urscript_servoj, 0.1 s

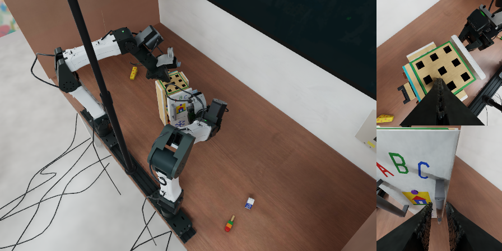R joints 18 90 50 1 -52 -32, 325 -2 182, 21 90 -39, 97 -23 0, 25. L joints -16 77 82 -65 16 23, 294 116 286, 41 -40 -82, -70 -71 0, 0. Camera -168 -549 1070, 38 44 -81, 76 -65 0
servoj([0.3140, 1.5733, 0.8723, 0.0234, -0.9162, -0.5605]) # right
rq_move(186) # right
servoj([-0.2820, 1.3432, 1.4395, -1.1264, 0.2740, 0.4086]) # left
rq_move(255) # left

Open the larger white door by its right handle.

servoj([0.3140, 1.5733, 0.8723, 0.0238, -0.9152, -0.5605]) # right
rq_move(255) # right
servoj([-0.2853, 1.3723, 1.3975, -1.1544, 0.2331, 0.4076]) # left
